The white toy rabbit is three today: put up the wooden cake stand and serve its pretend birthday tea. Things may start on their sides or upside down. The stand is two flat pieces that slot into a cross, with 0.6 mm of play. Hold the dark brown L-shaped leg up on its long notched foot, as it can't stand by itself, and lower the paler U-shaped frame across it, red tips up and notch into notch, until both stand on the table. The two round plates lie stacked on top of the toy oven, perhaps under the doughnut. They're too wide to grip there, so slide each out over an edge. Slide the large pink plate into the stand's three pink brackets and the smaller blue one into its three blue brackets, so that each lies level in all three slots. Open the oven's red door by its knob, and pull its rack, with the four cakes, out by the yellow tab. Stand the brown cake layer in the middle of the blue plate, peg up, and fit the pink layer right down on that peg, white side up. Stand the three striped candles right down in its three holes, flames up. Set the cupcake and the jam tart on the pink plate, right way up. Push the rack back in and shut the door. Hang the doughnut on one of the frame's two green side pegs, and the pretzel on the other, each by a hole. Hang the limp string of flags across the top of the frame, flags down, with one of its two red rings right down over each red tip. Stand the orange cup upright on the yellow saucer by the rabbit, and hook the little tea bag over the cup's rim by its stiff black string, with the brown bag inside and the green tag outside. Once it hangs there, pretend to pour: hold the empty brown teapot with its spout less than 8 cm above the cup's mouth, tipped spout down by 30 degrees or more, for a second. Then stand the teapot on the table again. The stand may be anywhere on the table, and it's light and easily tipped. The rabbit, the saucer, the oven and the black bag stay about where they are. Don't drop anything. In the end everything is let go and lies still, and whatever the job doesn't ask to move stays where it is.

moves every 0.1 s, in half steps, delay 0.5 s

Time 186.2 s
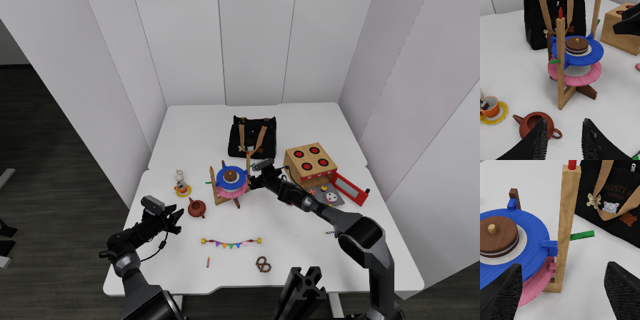C547 R516690410458548577586496550065 L445678360546544577586501449026

R609546432493510506500
R612566455492512507500
R607578480492514507500
R590572505494514508500
R576568518497512507500
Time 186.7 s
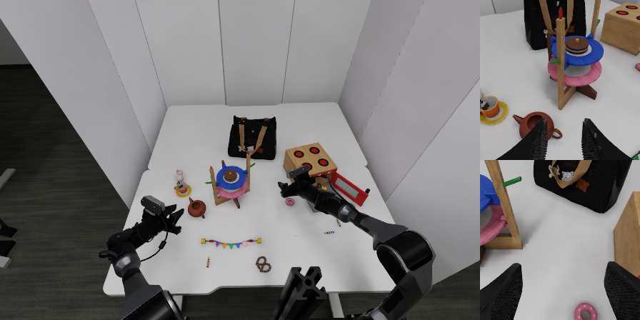C547 R546692399462552576589498545065 L445678360546544577586501449026

R593574528502520505500
R613580531504526502500
R630578528506532496500
R636572522508534493500
R612556511506528492500
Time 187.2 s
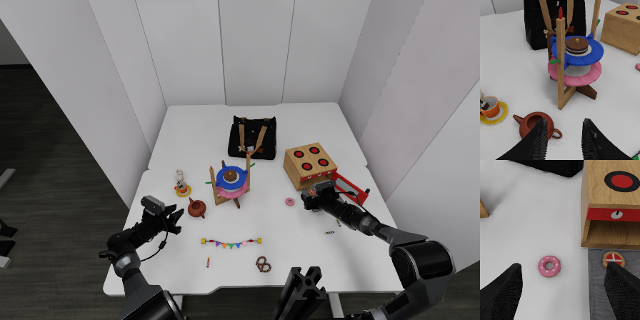C547 R569704392468555577593504536065 L445678360546544577586501449026

R590544502506524492500
R549528499503514495500
R521518497501506498500
R505512498
R501512498
